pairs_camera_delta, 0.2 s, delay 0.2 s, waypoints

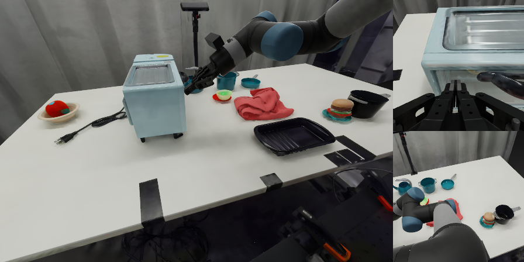R -24 -139 528, -78 58 23, -20 -58 79, 1. Camera 379, -3 -80 -60

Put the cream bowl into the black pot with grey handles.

position x=+45 y=-35 z=-16 rotation rx=+0.6 ry=-0.2 rz=-0.3 grip=+40
